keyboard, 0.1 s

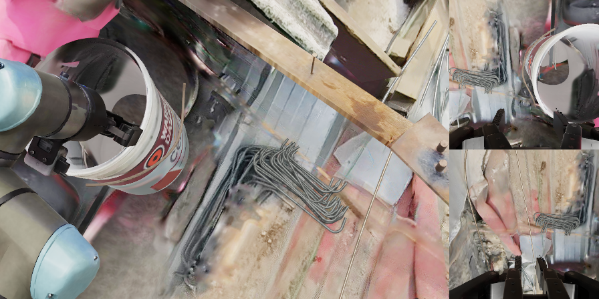R 292 743 49, 15 89 44, -85 -11 52, 21. L -174 727 340, 18 92 34, -86 -1 51, 63. Camera 1242, 0 93 37, 100 0 0

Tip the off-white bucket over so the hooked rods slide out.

R> a3 f2 w3 j1 x1 L> a5 f2 w4 k1 j1 x1
